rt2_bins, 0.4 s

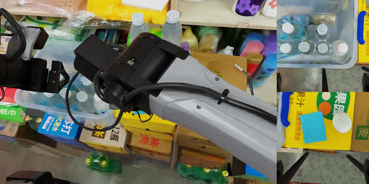R 257 89 174, 40 3 -92, 8 -100 1, 98. L 259 335 209, 46 0 -89, 1 -100 1, 97. Camera 63 30 590, 43 17 -89, 19 -98 -10

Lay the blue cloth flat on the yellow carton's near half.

1 128 128 128 128 128 128 0 128 128 128 128 128 128 0
